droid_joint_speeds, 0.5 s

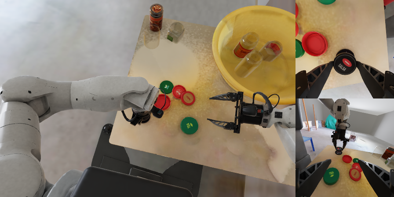R joints -58 -26 32 -74 51 -35 73, 354 -199 152, 0 96 -29, 99 5 16, 76. L joints 34 -55 -3 -106 21 57 -75, 313 60 50, 0 0 -100, -97 26 -1, 59. Camera 103 -9 860, 32 7 -94, 22 -98 0

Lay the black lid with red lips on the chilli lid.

[0.00, 0.00, 0.00, 0.00, 0.00, 0.00, 0.00, 0.07, 0.10, -0.03, 0.00, 0.09, 0.01, -0.05, 0.10, 0.41]
